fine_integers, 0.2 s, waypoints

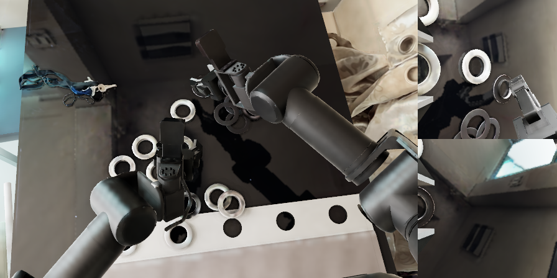R 600 11 57, 58 39 -71, 57 -82 2, 53. L 426 88 44, 70 -12 -71, -17 -98 0, 65. Camera 152 52 843, 33 -4 -94, -12 -99 0
60021,1096,5693,-26010,-8256,-10729,5285,42642,8827,4413,28362,-2513,11721,6475

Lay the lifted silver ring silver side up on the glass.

60026,1100,4238,-25964,-8183,-10637,5386,42676,8836,3362,28355,-2507,11730,5234
